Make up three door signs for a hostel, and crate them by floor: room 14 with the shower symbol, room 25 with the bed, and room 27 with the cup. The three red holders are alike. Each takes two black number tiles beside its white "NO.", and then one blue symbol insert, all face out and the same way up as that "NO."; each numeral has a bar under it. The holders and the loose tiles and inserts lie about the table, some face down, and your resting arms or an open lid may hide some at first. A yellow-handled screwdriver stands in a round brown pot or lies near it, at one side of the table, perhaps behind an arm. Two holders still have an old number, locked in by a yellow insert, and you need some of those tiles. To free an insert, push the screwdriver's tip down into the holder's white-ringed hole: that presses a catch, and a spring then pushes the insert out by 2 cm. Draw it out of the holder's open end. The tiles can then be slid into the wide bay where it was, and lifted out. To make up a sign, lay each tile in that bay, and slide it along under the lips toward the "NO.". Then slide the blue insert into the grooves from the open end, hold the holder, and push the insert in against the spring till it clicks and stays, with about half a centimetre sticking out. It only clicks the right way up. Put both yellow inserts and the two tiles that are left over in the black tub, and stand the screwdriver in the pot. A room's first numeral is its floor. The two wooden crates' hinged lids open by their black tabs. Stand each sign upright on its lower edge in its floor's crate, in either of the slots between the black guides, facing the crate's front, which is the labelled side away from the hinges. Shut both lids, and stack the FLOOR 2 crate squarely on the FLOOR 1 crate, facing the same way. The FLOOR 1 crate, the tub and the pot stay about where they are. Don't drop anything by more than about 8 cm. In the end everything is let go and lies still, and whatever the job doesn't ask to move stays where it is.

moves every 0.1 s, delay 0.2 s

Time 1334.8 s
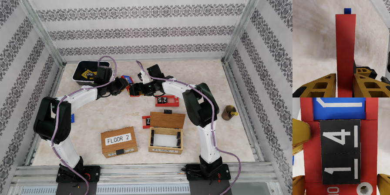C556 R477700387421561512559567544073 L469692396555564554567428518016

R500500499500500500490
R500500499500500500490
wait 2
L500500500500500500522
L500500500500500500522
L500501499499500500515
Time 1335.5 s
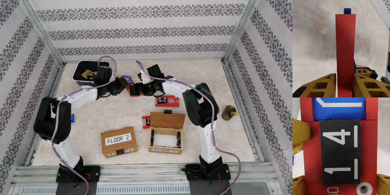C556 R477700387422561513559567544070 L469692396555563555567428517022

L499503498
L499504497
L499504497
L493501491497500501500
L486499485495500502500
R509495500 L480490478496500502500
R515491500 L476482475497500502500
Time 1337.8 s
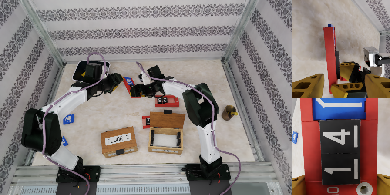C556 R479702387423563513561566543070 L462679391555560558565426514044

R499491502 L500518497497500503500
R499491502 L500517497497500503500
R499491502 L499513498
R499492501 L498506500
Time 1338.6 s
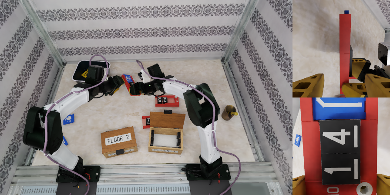C556 R478698388422561515560566545070 L462684390554563556567427516044

R501504498
R501503499
R501503499
R500502500
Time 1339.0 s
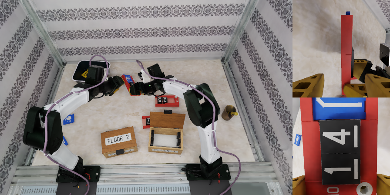C556 R478699388423562514561566544070 L462684390554563556567428516044

R500502500
hold
R500502500
R500502500 L505501505501500498500
R500502500 L510504510
R500502500 L513509512
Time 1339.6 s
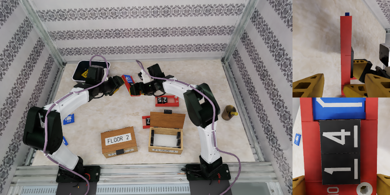C556 R478699387423562514561566545070 L462684390554563556567428516044

L514513511
R500502500 L512508512499499498500
L510503512500498497500
R500502500 L507499511500498497500
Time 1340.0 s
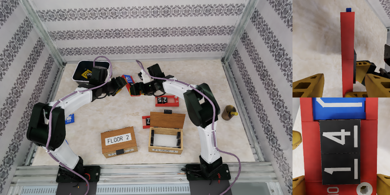C556 R478699387423562514561566545070 L465688392555563555568428515044

R500502500 L507497511500498497500
L507497511
L508498511
L509497512500499498500
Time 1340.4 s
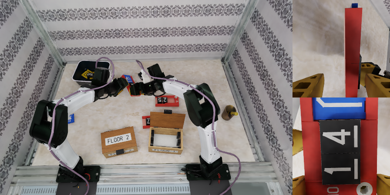C556 R478699387423562514561566545070 L467691393555563554568428516044

L507495512
L506492511
L504491509
L504490508
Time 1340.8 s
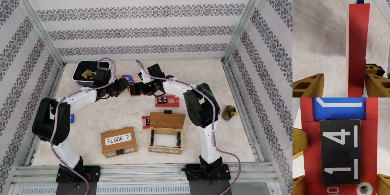C556 R478699387423562514561566545070 L468693394555564553568428516044

L504491508
L504491508
L503492507
L501496504
hold
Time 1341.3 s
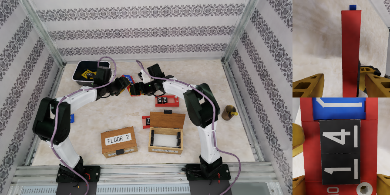C556 R478699387423562514561566545070 L469691395556563554567427516044

hold
hold
hold
hold
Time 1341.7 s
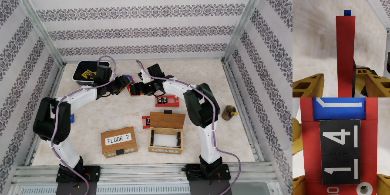C556 R478699387423562514561566545070 L469691396556562555566427516044

hold
L500501500500500500464
L500501500500500500464
L500500500500500500481
L500501500500500501493
L500501500500500501493
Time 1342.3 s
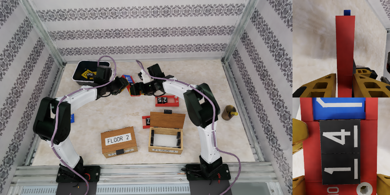C556 R478699387423562514561566545070 L469691396556562555566427516016

L500501500500500500493
hold
hold
R500501500500500500522
R500501500500500500522
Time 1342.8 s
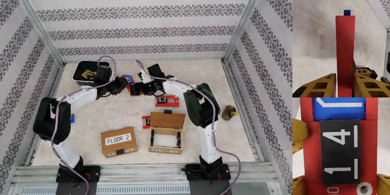C556 R478699387423562514561566545070 L469691396556562555566427516016

R500501500500500500515
R501502499 L501495499
R501503499 L501493499
R501503499 L501493499
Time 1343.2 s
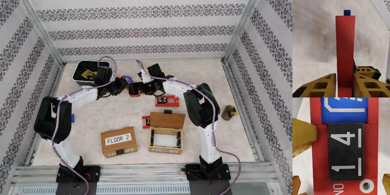C556 R478698388422561514560566545091 L468693396554564555567428518016

R509500495498500499500 L501494499
R518497493497499498500 L501494499
R528490490496499498500 L501494499
R534484487496499498500 L501494499
R535478485496500499500 L501494499
R527479483496499500500 L501494499
